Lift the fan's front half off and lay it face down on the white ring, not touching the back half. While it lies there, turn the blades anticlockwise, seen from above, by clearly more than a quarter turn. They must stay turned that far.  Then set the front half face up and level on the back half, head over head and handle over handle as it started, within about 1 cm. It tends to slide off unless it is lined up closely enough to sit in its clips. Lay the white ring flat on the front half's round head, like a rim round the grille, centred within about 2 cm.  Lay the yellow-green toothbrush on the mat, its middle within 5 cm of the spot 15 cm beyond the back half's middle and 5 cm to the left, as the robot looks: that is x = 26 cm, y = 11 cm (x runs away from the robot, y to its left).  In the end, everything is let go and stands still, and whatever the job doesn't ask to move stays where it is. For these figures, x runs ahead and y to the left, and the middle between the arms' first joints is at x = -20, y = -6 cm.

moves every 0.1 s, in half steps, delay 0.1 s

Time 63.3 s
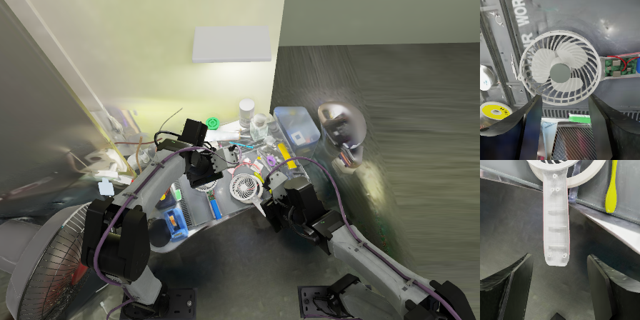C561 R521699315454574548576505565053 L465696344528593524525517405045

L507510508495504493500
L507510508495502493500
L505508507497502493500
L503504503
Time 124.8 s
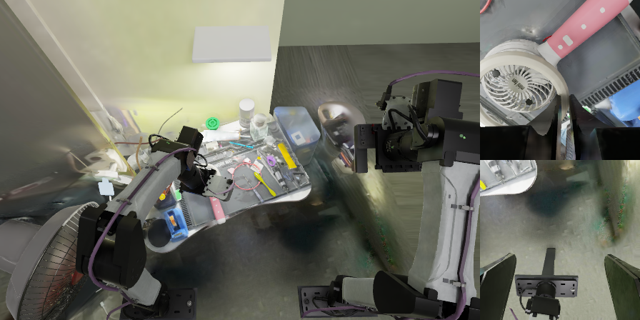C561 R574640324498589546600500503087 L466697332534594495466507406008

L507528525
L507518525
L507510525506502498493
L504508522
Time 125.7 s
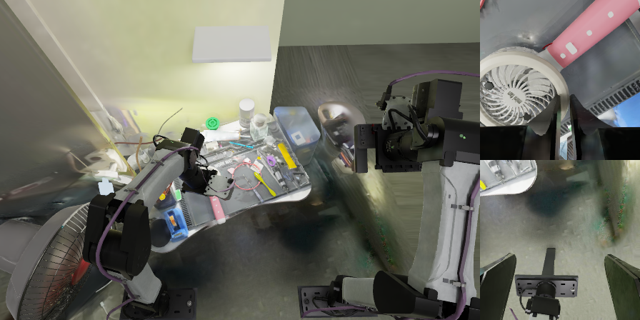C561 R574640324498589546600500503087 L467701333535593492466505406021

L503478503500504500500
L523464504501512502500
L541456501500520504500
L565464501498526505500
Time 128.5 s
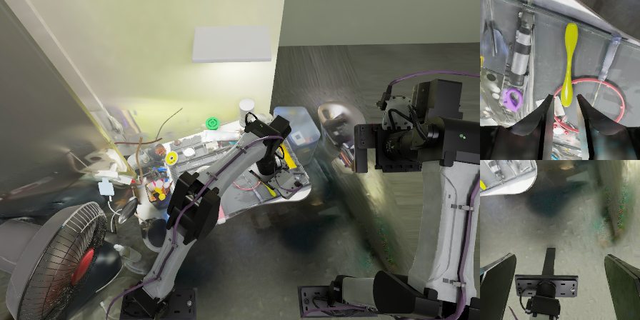C561 R574640324498589546600500503087 L518700344526595483424510436022

L493506488497504510500
L493506488497504510500
L493506488497504510500
L496504489499504509500
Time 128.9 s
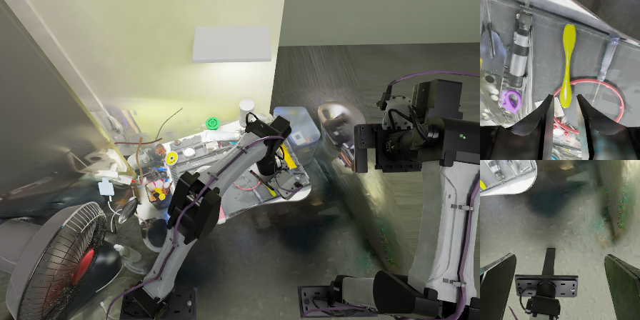C561 R574640324498589546600500503087 L518701344525595482423508436022

L497504493500502506500
L499500496
hold
hold
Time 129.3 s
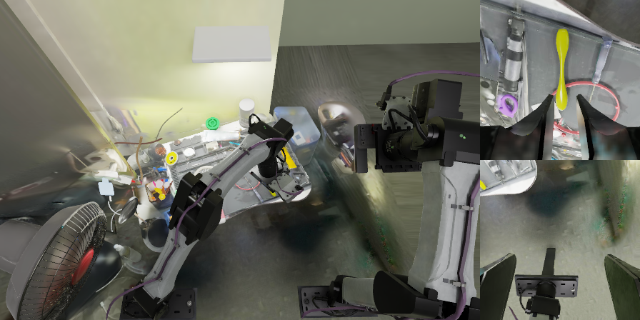C561 R574640324498589546600500503087 L518701342522596482422506437022

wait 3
L507518506501500497500
L512536510503500497500
L512548510
L512558508501502497500
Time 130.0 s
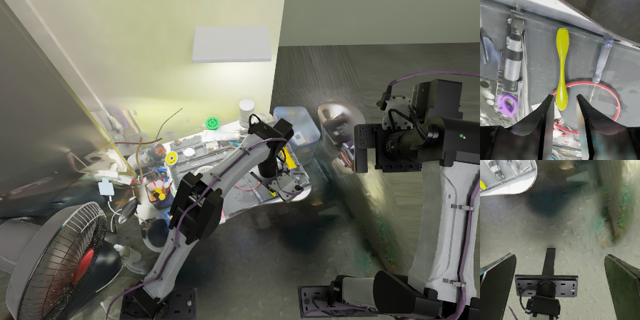C561 R574640324498589546600500503087 L518703343522596482422506437022

L510552505
L510544505
L510532503
L510526503501502497500
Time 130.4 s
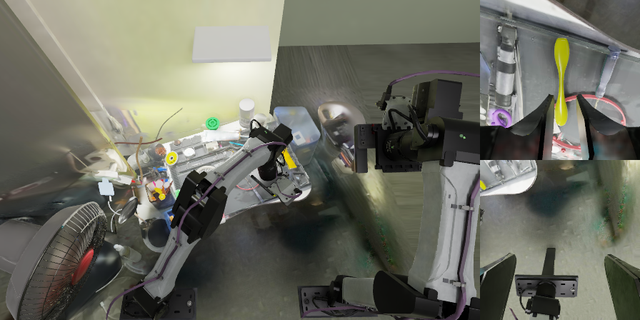C561 R574640324498589546600500503087 L518709343521596481422505437022

L510520503
L510518503
L510514503503502497494
L510510505503502497494
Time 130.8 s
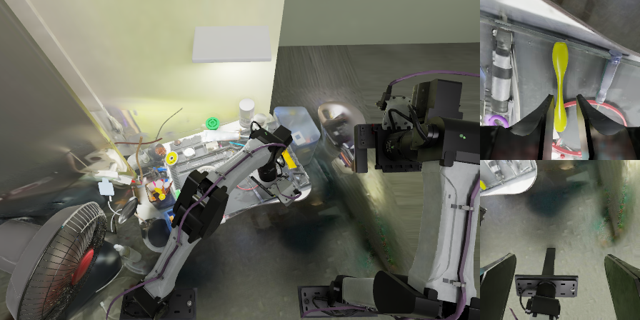C561 R574640324498589546600500503087 L518710343520596481422504437020

L510510505
L510512503
L507512502501502497493
L504512500499502498493
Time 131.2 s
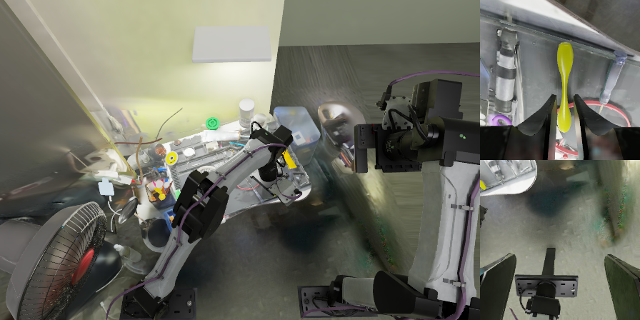C561 R574640324498589546600500503087 L519710343521596482422506438013

L502508499499502498490
L499506498500500500492
L499506498500500500493
L499506498500500500495
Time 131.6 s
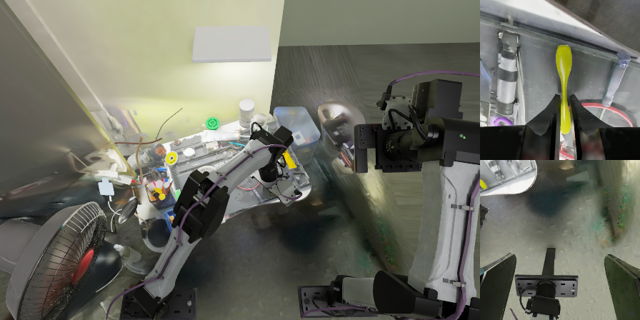C561 R574640324498589546600500503087 L519711343521596482422506438009

L499506498498500501495
L499506498
L499506498
L490486497496494501492
L481468495495486504492
L467442504495472504492
L453418512496460501492
L436400523498448501492
L421384539502440499492
L414376548507438495492
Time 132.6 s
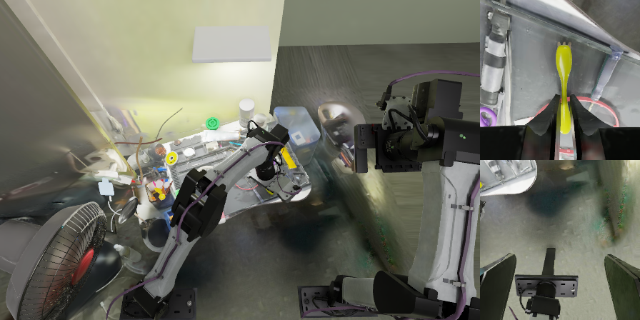C561 R574640324498589546600500503087 L512710345521596482434500425009

L412376549509440495492
L430390536509452496492
L428406530507454497492
L423414529506454498492
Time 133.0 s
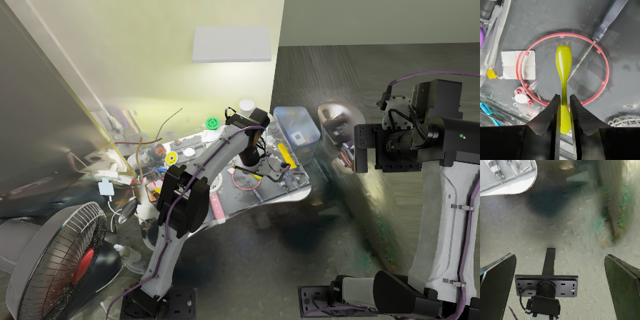C561 R574640324498589546600500503087 L501702352526596489454502411009

L430418525507458497492
L418420532508456499492
L415424535510454498492
L422430532510458498492
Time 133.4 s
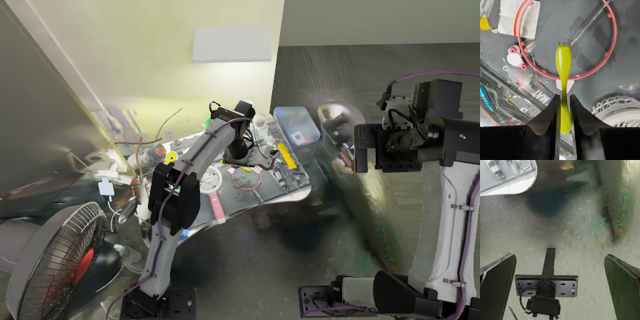C561 R574640324498589546600500503087 L491700357527596494471502404009

L417440536510456498492
L415444541512456498492
L420446544515458499492
L420454548516460498492
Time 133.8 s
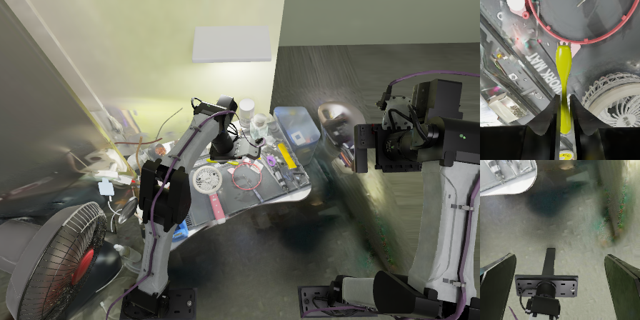C561 R574640324498589546600500503087 L479701361527596497489500401009

L427460545516466498492
L435466542516470498492
L452462536516476498492
L463468527513482499492
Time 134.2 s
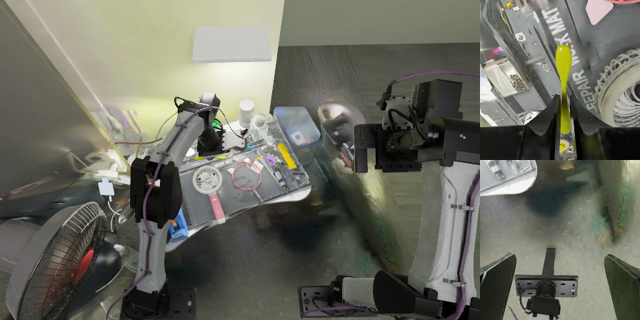C561 R574640324498589546600500503087 L470703366527596503502503400009

L471472520511486500492
L472476515509486501492
L471482513506486500492
L471480513506488500492
